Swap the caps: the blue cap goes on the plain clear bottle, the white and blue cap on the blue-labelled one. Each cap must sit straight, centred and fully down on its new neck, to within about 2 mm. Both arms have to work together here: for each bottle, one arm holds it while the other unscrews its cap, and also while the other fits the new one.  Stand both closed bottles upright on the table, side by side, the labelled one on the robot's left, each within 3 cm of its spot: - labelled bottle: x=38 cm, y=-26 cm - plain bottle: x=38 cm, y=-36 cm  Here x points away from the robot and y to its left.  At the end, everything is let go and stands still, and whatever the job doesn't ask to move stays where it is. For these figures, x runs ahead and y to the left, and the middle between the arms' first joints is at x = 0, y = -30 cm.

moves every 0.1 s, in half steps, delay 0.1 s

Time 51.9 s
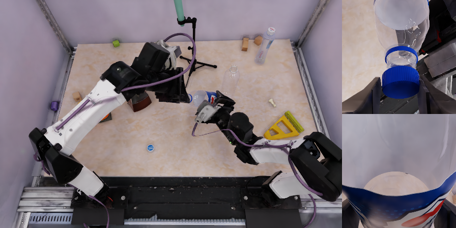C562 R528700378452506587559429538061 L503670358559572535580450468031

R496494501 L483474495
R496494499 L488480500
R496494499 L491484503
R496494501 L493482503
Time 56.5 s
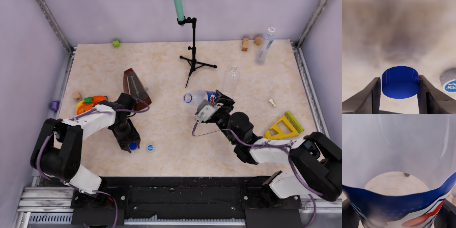C562 R527699378451505587559429538061 L453738343505600502587495550031

L481528480492498511520
L480526476490498512520
L479526472488498512519
L477526469488498512500
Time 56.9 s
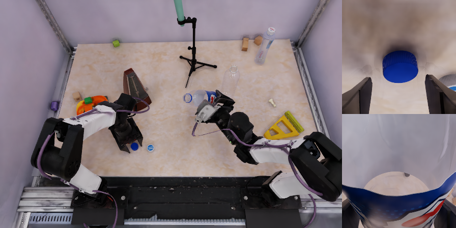C562 R527699378451505587559429538061 L453739344505600504586494550048

L481522472488500510500
L485514481493500507500
L490508488495500505500
L490484488495500505500
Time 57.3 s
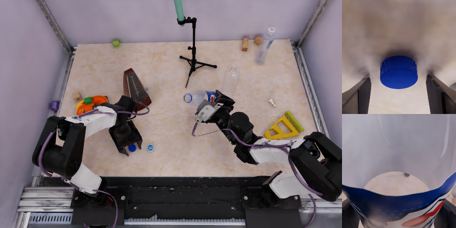C562 R527699378451505587559429538061 L452741342502600501586498550049

L490460488495500505500
L516442493495490505500
L542424504499482504500
L566436516504476501500
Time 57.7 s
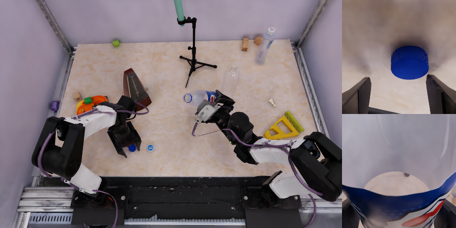C562 R527699378451505587559429538061 L451738341500600497585502553049

L571456511502474500500
L560478503500474500500
L549488501498474502500
L536492502498480502500
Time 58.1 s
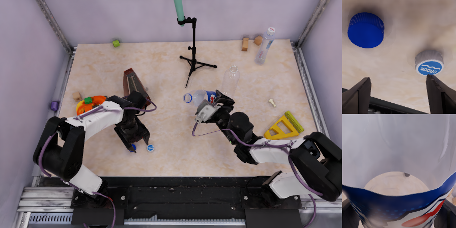C562 R527699378451505587559429538061 L461733343500600499578500562049

L531490506500484500500
L529488507500488500500
L529488507500490500500
L531488508500492500500
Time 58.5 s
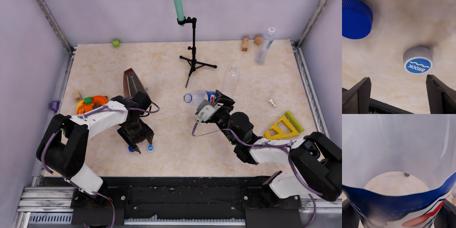C562 R527699378451505587559429538061 L465733343500600499573501568049

L530488505500492500500
L530488505500494500500
L526488505
L520488504
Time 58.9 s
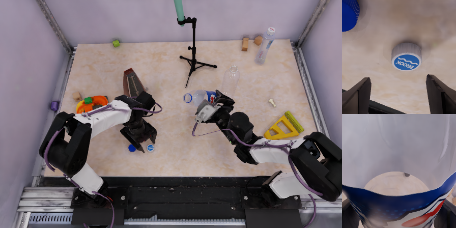C562 R527699378451505587559429538061 L467733344500600499570501571049

L514488502
L512488500
L512488500
L510490500
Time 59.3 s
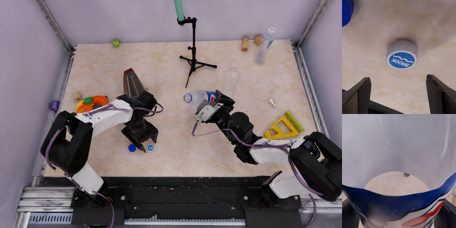C562 R527699378451505587559429538061 L469733344500600499570501572049

L504494499
hold
hold
hold
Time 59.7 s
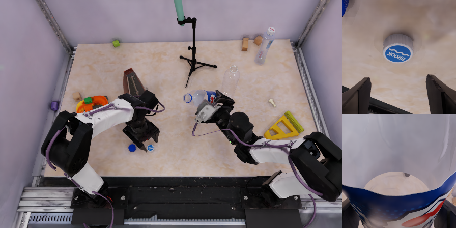C562 R527699378451505587559429538061 L469732344500600499570501571049

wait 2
L500510500
L498518500
L498530498
L497538495
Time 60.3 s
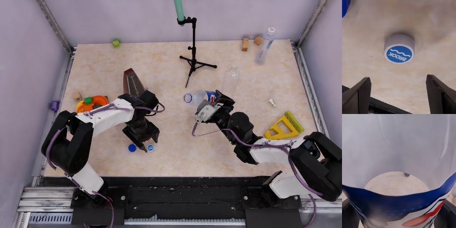C562 R527699378451505587559429538061 L469732344499600498570502571049

L495538493
L493536493
L495532495
L495532495
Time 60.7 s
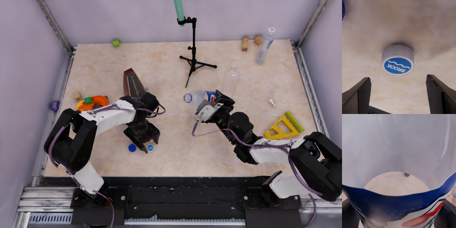C562 R527699378451505587559429538061 L470736344500600499570501571049

L493530493
L493530493
L493528493
L494524491
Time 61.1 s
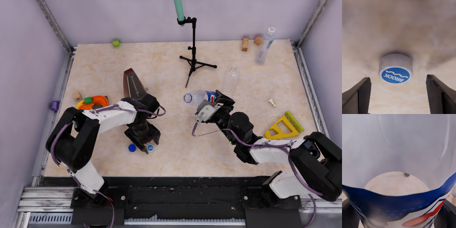C562 R527699378451505587559429538061 L470739344500600499570501571049

L492520490
L492516490
L492514490
L492514488
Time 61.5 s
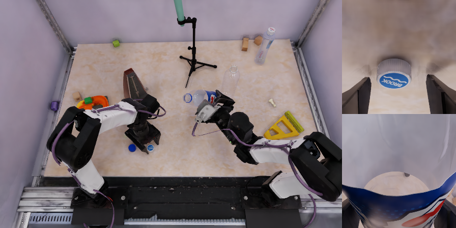C562 R527699378451505587559429538061 L470739345500600499570501571049

L492514488
L492512490
L497506495
hold
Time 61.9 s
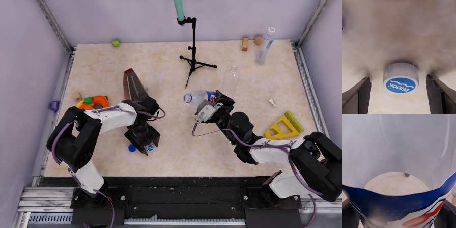C562 R527699378451505587559429538061 L469741343499600498570502571049

hold
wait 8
L498504500502498500460
L498504500502498500460
L496502497500498500462
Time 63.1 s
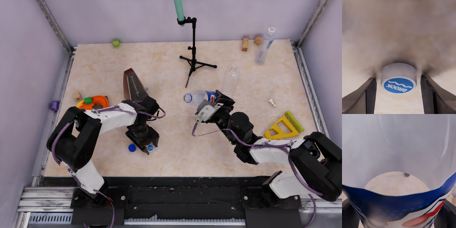C562 R527699378451505587559429538061 L469741344500600499570501571034

L495502495498500502472
L495502495498500502472
L495502495498500502472
L495474495
L495444495
L508404501507506495490
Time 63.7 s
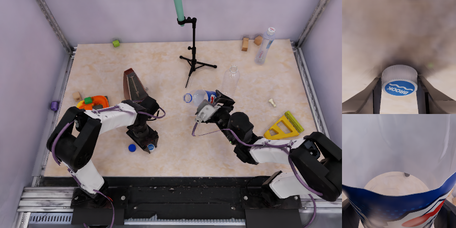C562 R527699378451505587559429538061 L469741343499600498570502571029

L524366514519514485490
L541344530531522475490
L548344529533530473490
L547354521529534473490
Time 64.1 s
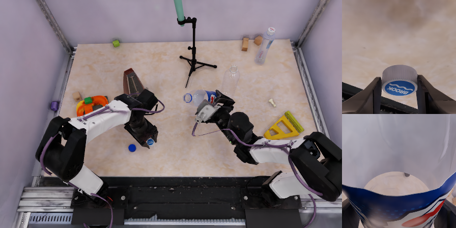C562 R527699378451505587559429538061 L471726345505600506573492568029

L550360517529536473490
L552358515530538471490
L554352516532538469490
L556348516532540467490
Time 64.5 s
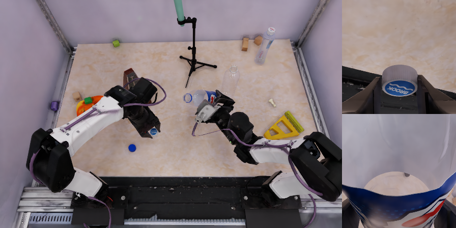C562 R527699378451505587559429538061 L478706349518596520580474553029

L556348516534540468490
L554348514535540466490
L555348512537542466490
L555344510537542464490
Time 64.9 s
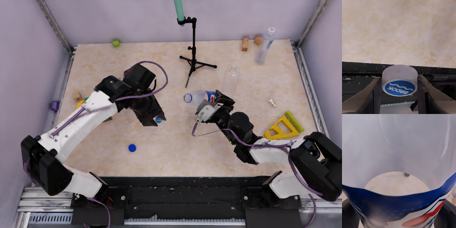C562 R527699378451505587559429538061 L484691352531591528583460539029

L555340510539542464490
L561352513537542466490
L566368516534540468490
L561416513525532476490
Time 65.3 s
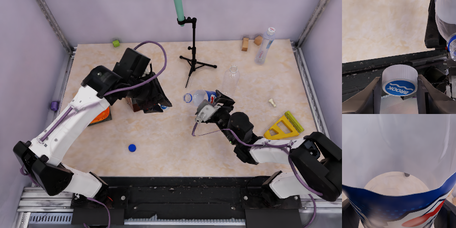C562 R527699378451505587559429538061 L491670356549579537580442516029

L549456511517524483490
L539474509513518486490
L537474511513514486490
L536478513513512486490
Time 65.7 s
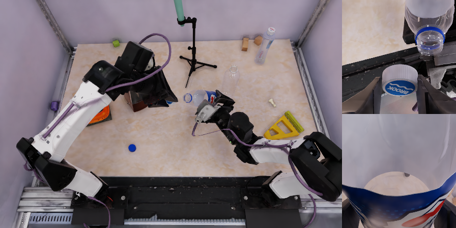C562 R527699378451505587559429538061 L494668356553577535580440511029

L536482513512512488490
L534484512510510488490
L530482512510510488490
L527480509510508488490
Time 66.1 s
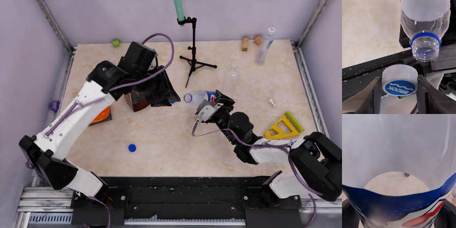C562 R527699378451505587559429538061 L497670358554576535579440509029

L525476509510508490490
L523474506510508490490
L521472506510508490490
L521470508510508488490
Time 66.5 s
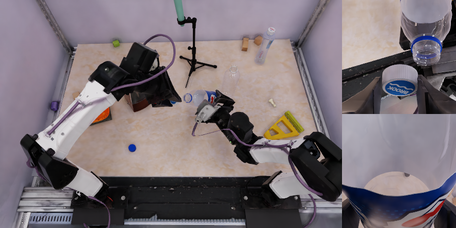C562 R527699378451505587559429538061 L497670358554576535579440509029

L519472506510508490490
L515474505508506491490
L510480502505504493490
L506484501505502495490
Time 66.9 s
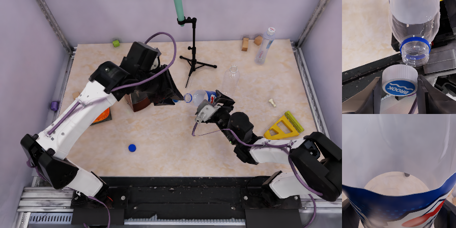C562 R527699378451505587559429538061 L499669358558574536577437505029

L502490502
L498492500
L498494500
L496496499
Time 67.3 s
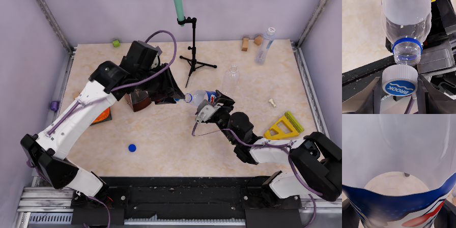C562 R527699378451505587559429538061 L500667359559572536576435503029

L496498497
L496498497
hold
hold
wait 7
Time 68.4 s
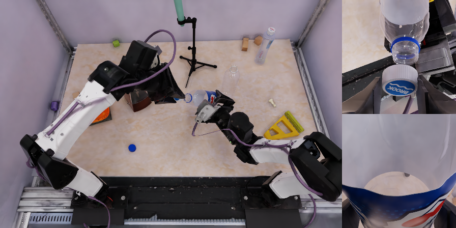C562 R527699378451505587559429538061 L500667359560571537576435503029

hold
L498504500
L500504500
L502508500
L506510501
L510514502
L513516504
L515520507
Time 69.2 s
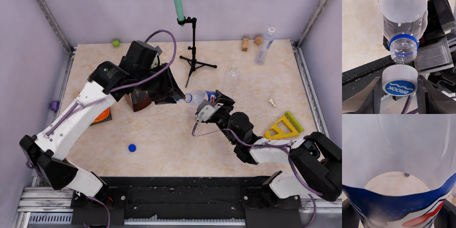C562 R527699378451505587559429538061 L501666358560571536576435502029

L515522509
L514522511
L510524510
L508524510
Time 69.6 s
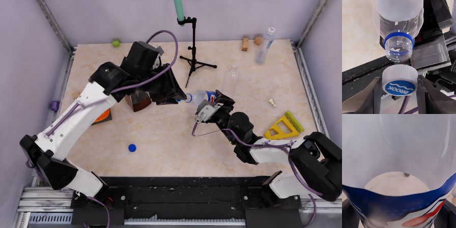C562 R527699378451505587559429538061 L502666357561571536575434501029

L506524509
L506524509
L506524509
L506520509
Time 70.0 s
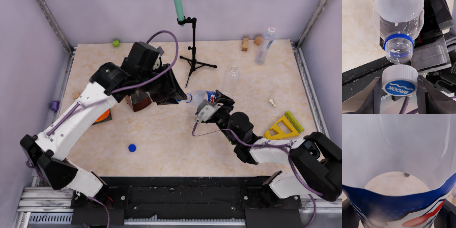C562 R527699378451505587559429538061 L502667358560571536576435502029

L507514507
L505510507
L503508505
L500506502
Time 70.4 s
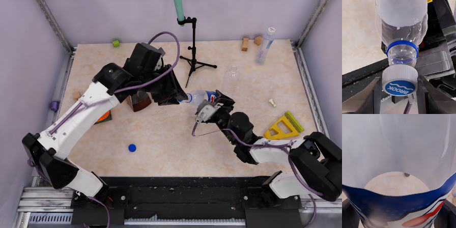C562 R527699378451505587559429538061 L503669359560571537576435503029

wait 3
L502504502500504502490
L505506505504506503490
L508512510504504503490
L512512510
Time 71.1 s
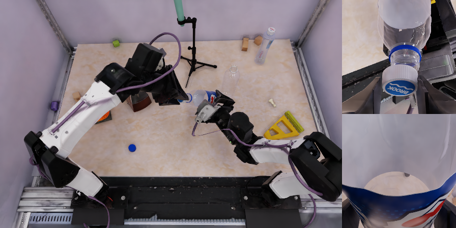C562 R527699378451505587559429538061 L503670359559572536576436503029

L516512511
L517518509
L517518507
L513516506
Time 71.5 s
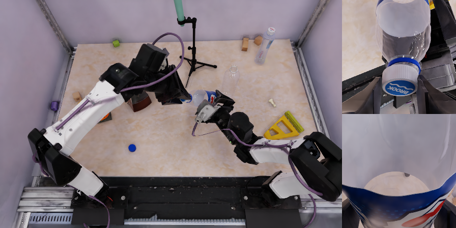C562 R528699378451506587559429538061 L505672361559572537576436502029

L511514504
L512514502
R498496498 L510512502509514508490
R496494497 L510512500516524513490
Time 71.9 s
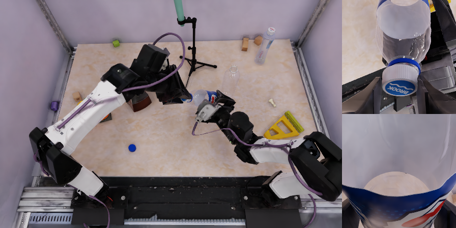C562 R528700379452507588559429538061 L506673362559571538577436501029

R496494497 L510510500523534518490
R496490499 L510506500529538519490
R494488499 L511502498531542522490
R494488499 L509500497533542522490
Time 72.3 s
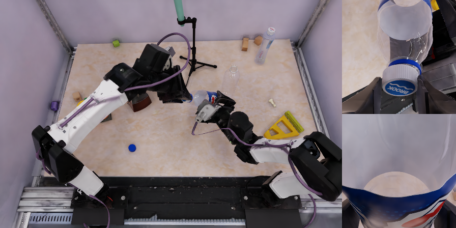C562 R529701379453508588559429538061 L506674362559571538580443483029

R494488499 L507500497533542522490
R494488499 L505500497533542522490
R494490497 L505500497533542522490
R494492497 L505502497532542524490
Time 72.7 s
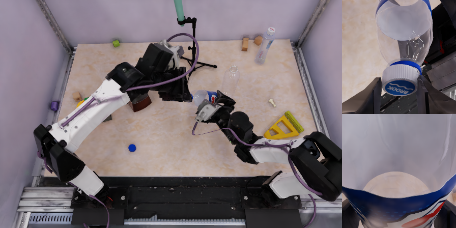C562 R529700379452507588559429538061 L507673362560571538579453461029

R496496497 L505504497541554530490
R496498497 L505506497550564538490
R494496497 L502506498558572541490
R494496499 L502506498563576544490
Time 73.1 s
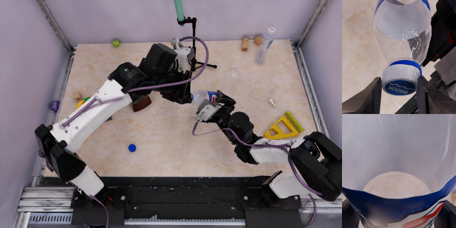C562 R529700379452506588560429537061 L507673362560571538571474435029

R496496499 L500506500565580546490
R496496499 L502506500565580546490
R496496499 L502504500567582547490
R496494499 L502502500567582545490
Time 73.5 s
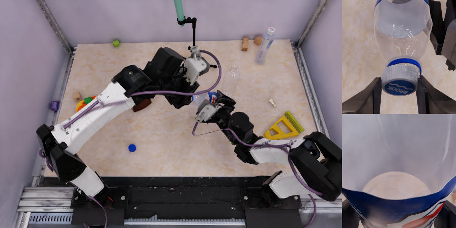C562 R529700379453507588560429538061 L507673361559571538545510411029

R494494499 L500504500567582545490
R494494499 L500504498567582545490
R494496499 L496502497549562533490
R496496499 L494498497532542524490
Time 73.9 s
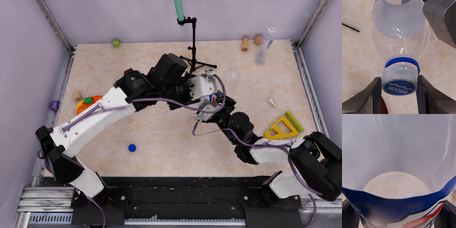C562 R529699379452506588560429537061 L507673361559571538509541409030

R496498499 L491496494518526515490
L489496492512520512490
R496504499 L490498490510518512490
R496504499 L490500490508516512490
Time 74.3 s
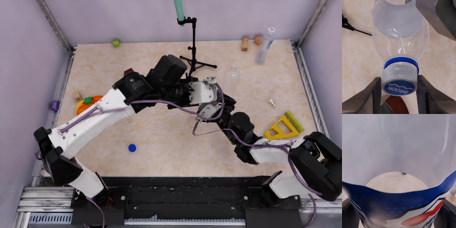C562 R529698379452504588561429536061 L507672362560571538504545411029

R498506500 L492502490506514509490
R498506500 L492502490506514509490
R498506500 L492500490506514509490
R498506500 L492502490506514509490
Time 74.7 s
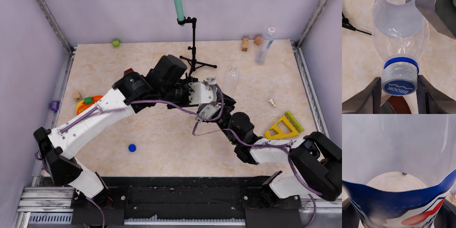C562 R528698379452504588561429537061 L507672362559571538502546411029

R498506500 L492502490504512509490
R500506500 L494502491503510507490
R502506500 L496502491501508504490
R504506501 L497502493
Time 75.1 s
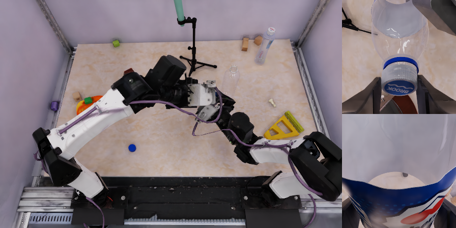C562 R528698378451504587560429537061 L506672361559571538498548412029

R504508501 L499502494
R506508503 L501502494
R506506503 L501502494
R506506503 L501502494
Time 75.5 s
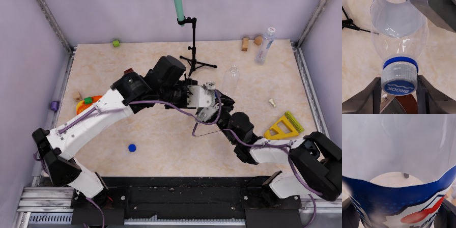C562 R527698378450504587560429538061 L506672361559572537495549413029

R508506503 L503500494
R508504503 L503500494
R508504503 L503500494
R508504503 L503500496
R508504501 L503498496
R508504501 L503498496
R506504501 L503498496498500498521
R506504501 L503498496498500498521
